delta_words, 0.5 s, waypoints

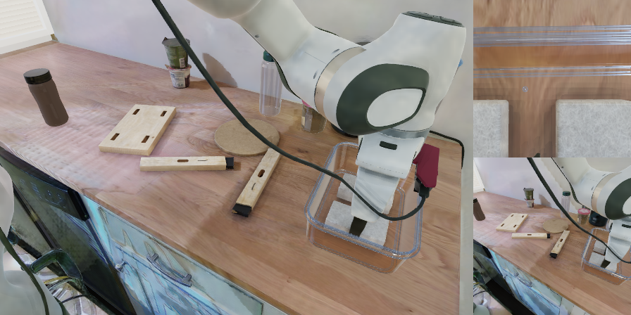R 227 423 362, 0 100 -1, -49 -1 -87, 74. Camera 468, -1 62 79, 100 1 0

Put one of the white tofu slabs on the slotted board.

R left 1 down 21 tipaway 0 close 29
